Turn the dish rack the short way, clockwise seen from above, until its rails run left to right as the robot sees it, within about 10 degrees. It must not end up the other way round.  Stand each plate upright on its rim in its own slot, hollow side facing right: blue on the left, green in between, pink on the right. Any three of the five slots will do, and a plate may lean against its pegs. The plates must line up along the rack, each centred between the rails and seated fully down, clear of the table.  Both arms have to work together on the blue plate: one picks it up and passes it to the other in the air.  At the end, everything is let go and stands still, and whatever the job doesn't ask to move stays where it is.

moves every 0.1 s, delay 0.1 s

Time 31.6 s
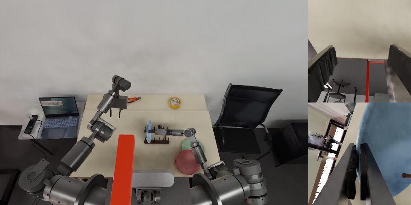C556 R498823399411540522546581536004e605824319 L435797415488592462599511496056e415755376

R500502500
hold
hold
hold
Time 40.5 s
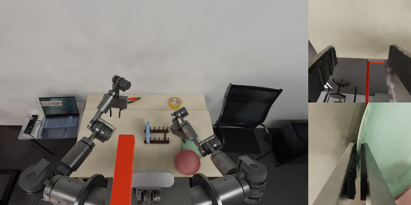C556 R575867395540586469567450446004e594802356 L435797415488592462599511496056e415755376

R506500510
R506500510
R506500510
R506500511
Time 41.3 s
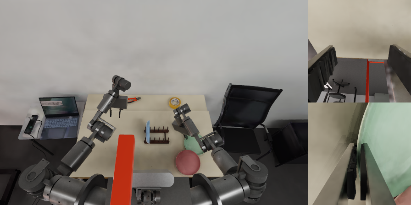C556 R580867404539586469567450446004e595797362 L435797415488592462599511496056e415755376

R503500506
R504500507
R504500506
R503500503
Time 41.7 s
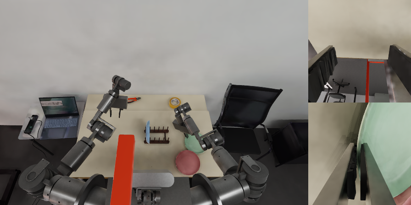C556 R581867407539586469567450446004e595795364 L435797415488592462599511496056e415755376

R503497503
R503494505
R502491505
R502490503
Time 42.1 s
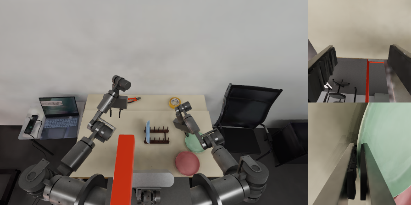C556 R582865409539586469567450446004e595793365 L435797415488592462599511496056e415755376

R502490502
R501490501
R500495500
Re496501497
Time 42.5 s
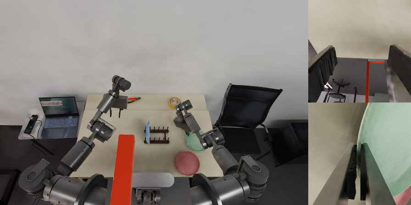C556 R583861409539586469567450446004e596793366 L435797415488592462599511496056e415755376

hold
hold
hold
hold
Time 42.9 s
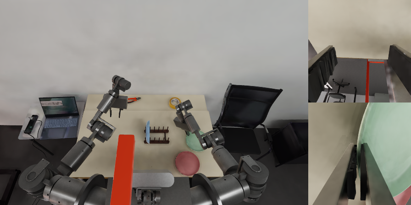C556 R583861409540586469567450446004e595793365 L435797415488592462599511496056e415755376

hold
hold
R492497501500501504497e500499501
R471486503500502514497e501497502
R447468506500502526497e501494504
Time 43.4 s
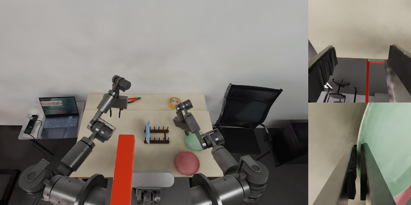C556 R579859409534589468570454445004e595792366 L435797415488592462599511496056e415755376

R433447510501502535497e501492506
R431426513503501540497e501490507
R439410514505499542497e501490507
R457406512507498539497e502490507
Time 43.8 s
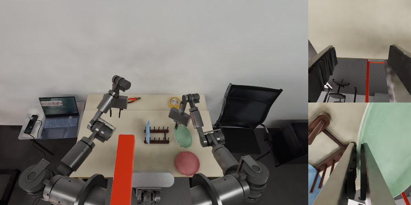C556 R550832413481593470583498444004e595789368 L435797415488592462599511496056e415755376

R473409509508498534497e503491506
R487427505507498526497e502493505
R496457502505499515497e501496503
R499484501502499506497e501499501
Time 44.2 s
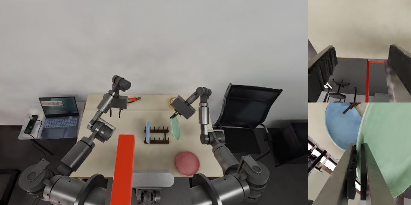C556 R539798416442578477576541449004e596786371 L435797415488592462599511496056e415755376

R500497500
hold
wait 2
R494502500502500505497
R488503500504499511497
